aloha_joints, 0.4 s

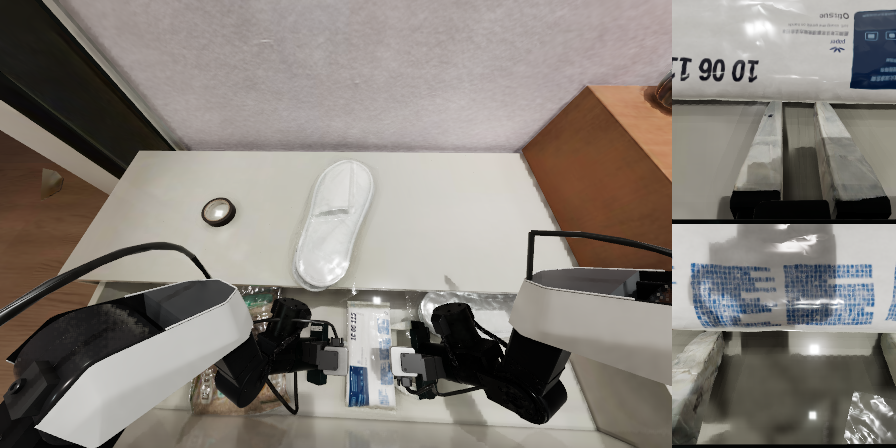R joints 24 145 -46 -55 19 -65, 234 -91 -193, 3 58 -81, 100 -6 0, 101. L joints -28 149 -60 -47 -29 67, 242 30 -191, -4 -72 -69, -100 6 0, 21. Camera 294 30 359, 45 1 -89, -2 -100 -3
[-0.495, 2.601, -1.041, -0.825, -0.501, 1.163, 0.21, 0.420, 2.537, -0.799, -0.952, 0.327, -1.142, 1.00]

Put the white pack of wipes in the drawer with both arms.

[-0.492, 2.601, -1.034, -0.832, -0.506, 1.165, 0.22, 0.419, 2.530, -0.794, -0.949, 0.330, -1.147, 1.00]
